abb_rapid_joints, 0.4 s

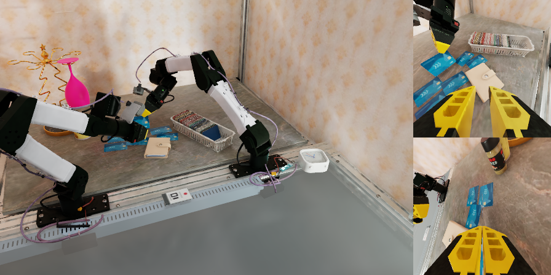R joints 23 146 128 -75 -54 -51, 389 11 72, -35 73 -58, 84 -3 -54, 0. L joints -44 58 21 5 8 5, 195 56 109, 47 -72 -52, -84 -54 0, 21. Camera -795 183 694, 79 -29 -53, -35 -94 0
T_ROB_R: MoveAbsJ [23.1,145.9,128.1,-74.7,-54.3,-51.1], vmax, fine, tool0;
T_ROB_R: g_MoveTo 0.5;
T_ROB_L: MoveAbsJ [-43.9,58.2,21.2,5.5,8.4,4.7], vmax, fine, tool0;
T_ROB_L: g_MoveTo 21.5;

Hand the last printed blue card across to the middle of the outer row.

T_ROB_R: MoveAbsJ [23.5,147.5,128.4,-74.8,-54.7,-50.7], vmax, fine, tool0;
T_ROB_R: g_MoveTo 0.0;
T_ROB_L: MoveAbsJ [-44.0,58.2,21.0,5.8,8.3,4.5], vmax, fine, tool0;
T_ROB_L: g_MoveTo 22.0;
